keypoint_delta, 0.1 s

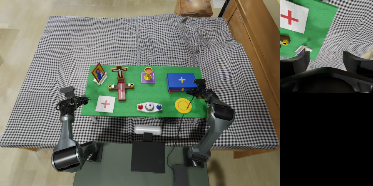R 409 1017 565, 0 82 57, -100 1 0, 15. L -356 887 420, -15 85 50, -96 0 -29, 71. Camera 1347, 1 88 47, 100 -2 0

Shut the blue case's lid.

R499499501517501499479501499 L500500500496500499504500501
